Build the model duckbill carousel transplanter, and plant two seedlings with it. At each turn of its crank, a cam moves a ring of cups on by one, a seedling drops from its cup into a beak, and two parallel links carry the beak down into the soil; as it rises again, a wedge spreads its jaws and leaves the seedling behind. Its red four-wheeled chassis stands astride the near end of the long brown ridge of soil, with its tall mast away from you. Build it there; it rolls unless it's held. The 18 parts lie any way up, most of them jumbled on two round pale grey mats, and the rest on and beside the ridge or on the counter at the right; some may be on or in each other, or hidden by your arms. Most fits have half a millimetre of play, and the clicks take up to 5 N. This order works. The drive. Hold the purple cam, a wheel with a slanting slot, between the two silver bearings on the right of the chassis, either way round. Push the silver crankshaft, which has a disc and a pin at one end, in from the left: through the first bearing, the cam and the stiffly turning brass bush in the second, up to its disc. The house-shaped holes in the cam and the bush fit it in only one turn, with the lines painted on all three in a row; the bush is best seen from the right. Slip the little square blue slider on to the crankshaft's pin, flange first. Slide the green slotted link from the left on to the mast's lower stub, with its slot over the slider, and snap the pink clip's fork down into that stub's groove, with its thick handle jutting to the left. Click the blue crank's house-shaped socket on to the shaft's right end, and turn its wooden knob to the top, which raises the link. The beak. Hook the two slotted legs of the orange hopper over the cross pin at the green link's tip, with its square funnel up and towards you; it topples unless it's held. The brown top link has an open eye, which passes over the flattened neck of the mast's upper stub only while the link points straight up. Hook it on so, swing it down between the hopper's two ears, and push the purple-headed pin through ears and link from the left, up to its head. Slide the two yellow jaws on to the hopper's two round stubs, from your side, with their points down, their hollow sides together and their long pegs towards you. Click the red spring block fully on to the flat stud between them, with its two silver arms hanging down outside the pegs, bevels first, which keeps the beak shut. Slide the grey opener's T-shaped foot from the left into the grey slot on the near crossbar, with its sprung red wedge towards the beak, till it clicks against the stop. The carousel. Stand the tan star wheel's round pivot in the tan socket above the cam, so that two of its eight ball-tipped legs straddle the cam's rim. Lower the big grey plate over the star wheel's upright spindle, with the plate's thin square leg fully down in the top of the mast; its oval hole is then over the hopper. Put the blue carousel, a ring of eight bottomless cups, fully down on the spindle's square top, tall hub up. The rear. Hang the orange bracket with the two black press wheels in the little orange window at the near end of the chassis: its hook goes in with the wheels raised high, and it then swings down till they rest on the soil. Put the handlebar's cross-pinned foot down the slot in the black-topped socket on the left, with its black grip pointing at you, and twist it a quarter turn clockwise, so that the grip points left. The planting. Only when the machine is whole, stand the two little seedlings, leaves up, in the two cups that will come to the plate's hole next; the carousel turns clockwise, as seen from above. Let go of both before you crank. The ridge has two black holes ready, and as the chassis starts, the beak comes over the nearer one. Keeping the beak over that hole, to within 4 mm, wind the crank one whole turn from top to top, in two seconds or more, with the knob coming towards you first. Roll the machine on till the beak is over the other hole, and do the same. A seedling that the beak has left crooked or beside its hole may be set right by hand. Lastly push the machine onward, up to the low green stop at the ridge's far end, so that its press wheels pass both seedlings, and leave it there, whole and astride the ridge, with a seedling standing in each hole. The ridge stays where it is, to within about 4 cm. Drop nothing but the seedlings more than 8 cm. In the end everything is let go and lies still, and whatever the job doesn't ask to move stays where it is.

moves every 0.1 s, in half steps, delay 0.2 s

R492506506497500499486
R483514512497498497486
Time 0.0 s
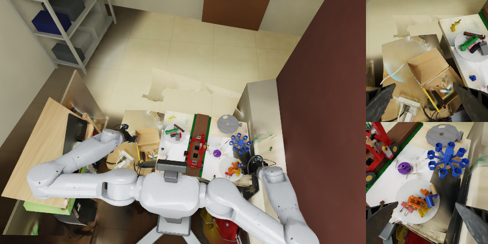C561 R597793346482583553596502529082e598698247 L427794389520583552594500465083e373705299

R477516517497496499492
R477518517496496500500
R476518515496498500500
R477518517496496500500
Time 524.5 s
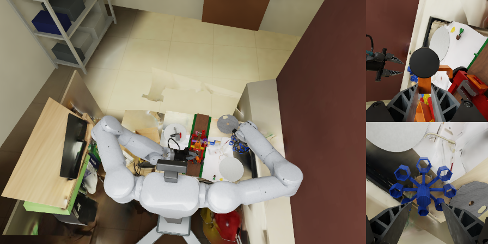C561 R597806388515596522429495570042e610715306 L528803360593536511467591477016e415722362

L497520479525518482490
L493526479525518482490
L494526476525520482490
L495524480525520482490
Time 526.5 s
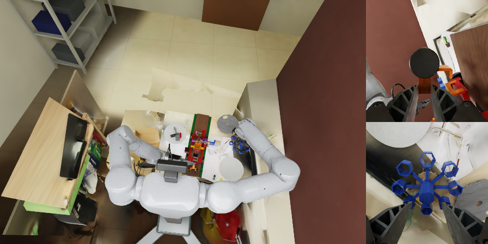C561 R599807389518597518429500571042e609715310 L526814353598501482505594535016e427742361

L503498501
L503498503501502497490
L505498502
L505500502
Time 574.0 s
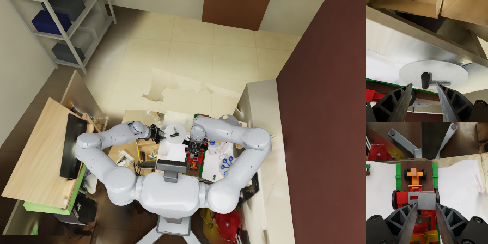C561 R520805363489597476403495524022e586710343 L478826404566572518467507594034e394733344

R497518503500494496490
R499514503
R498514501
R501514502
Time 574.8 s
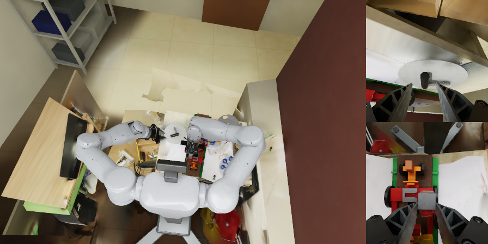C561 R518811365493597476402498521022e581712346 L479826405566572518467507594034e394733345

R502510499
R502508499
R502508499
R502508499
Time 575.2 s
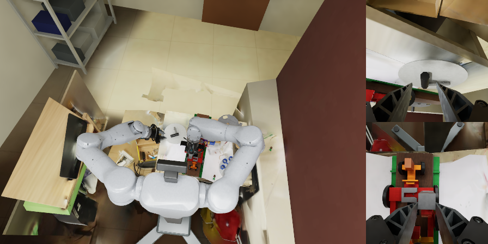C561 R518813366494597476402499520022e580713347 L479826405566572518467507594034e394733345

R502508499
R501508497499498498490
R501508497
R502508499
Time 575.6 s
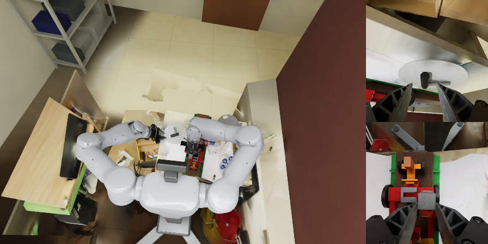C561 R518814366494597476402499520022e580714347 L479826405566572518467507594034e394733345

R504508498
R502510499
R502510499
R502508499
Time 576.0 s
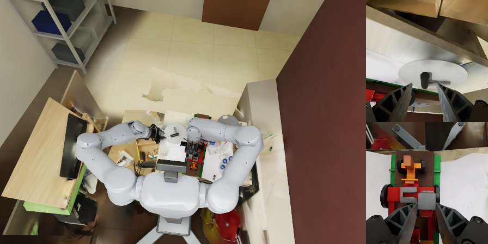C561 R518815366494597476402499519022e579714347 L479826405566572518467507594034e394733345

R502506499
R502504499
R501502497
hold
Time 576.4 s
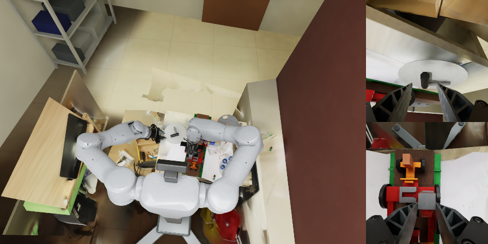C561 R518816366494597475402499519022e579715348 L479826405566572518467507594034e394733345

hold
hold
R503502497
R503502497500498500490
R504500498
R500500500
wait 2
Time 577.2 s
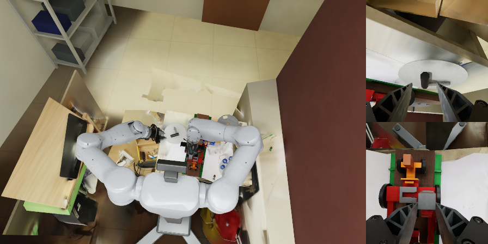C561 R518816366495597475402499518022e579715348 L479826405566572518467507594034e394733345

hold
R502500499
R503500497
R503500497
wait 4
R504500500498500501490
R506500499
R506500499
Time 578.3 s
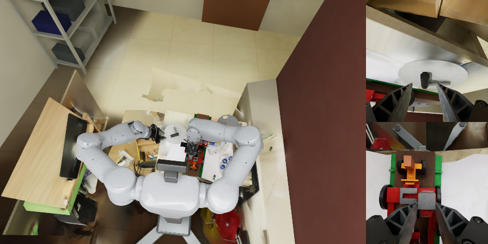C561 R518816365495597475402499518022e579715347 L479826405566572518467507594034e394733345

R506500499
R506500499
R506500499
R504500500
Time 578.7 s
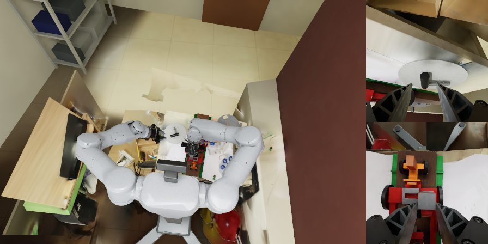C561 R519816365494597474402499519022e580715347 L479826405566572518467507594034e394733345

R506500499
R506500499
R506500499
R506500499
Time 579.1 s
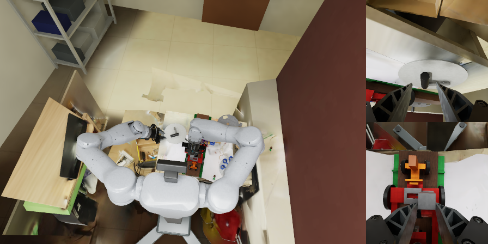C561 R520816365494597474402499519022e581715347 L479826405566572518467507594034e394733345

R508500499
R506500499
R504500500
R506500499
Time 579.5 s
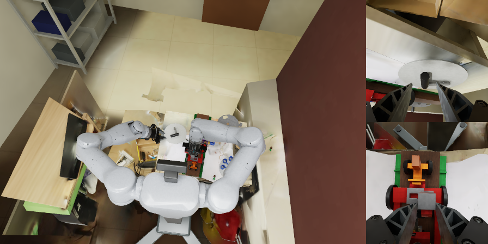C561 R521816365494597474402499519022e581715346 L479826405566572518467507594034e394733345

R506500499
R506500499
R508500499
R506500499
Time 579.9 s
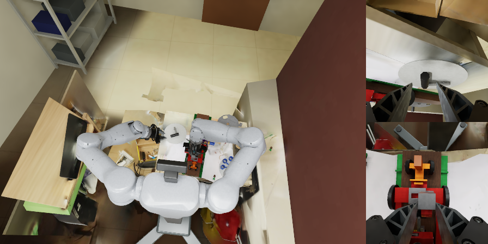C561 R522816365494596474402499519022e582715346 L479826405566572518467507594034e394733345

R506500499
R506500499
R506500499
R506500499
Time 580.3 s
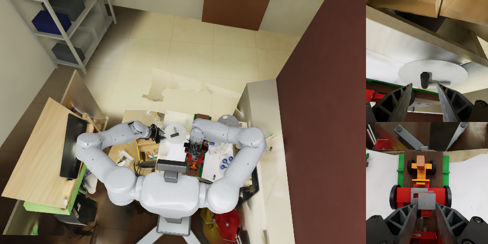C561 R523816364494597474402499519022e583714345 L479826405566572518467507594034e394733345

R506500499
R506500499
R506500499
R506500499
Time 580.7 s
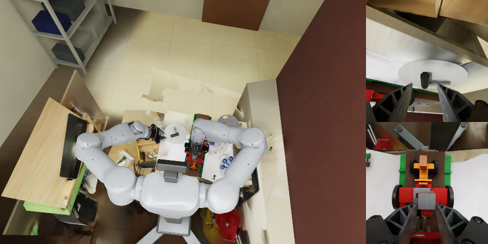C561 R524816364494597474402499519022e583714345 L479826405566572518467507594034e394733345

R506500499
R506500499
R506500499
R506500499
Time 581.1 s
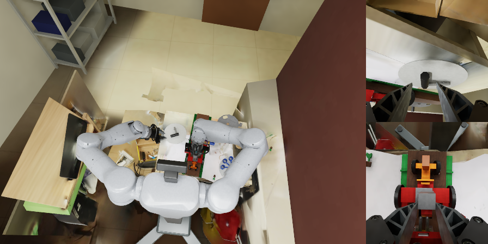C561 R525816364494596474402499519022e584714344 L479826405566572518467507594034e394733345

R506500499
R504500498
hold
hold
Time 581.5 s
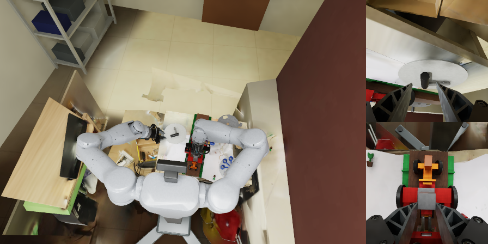C561 R526816364494597475402499519022e585714344 L479826405566572518467507594034e394733345

hold
L507506501
L512512501
L514516502
L512514503
L510512502499500498500
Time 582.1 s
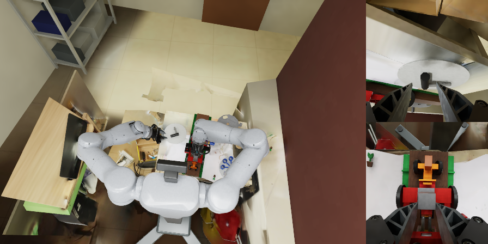C561 R526816364494597475402499518022e585714344 L480828405566573518467507594034e395734346

L507508501
L507508501
L510508502
L508508503
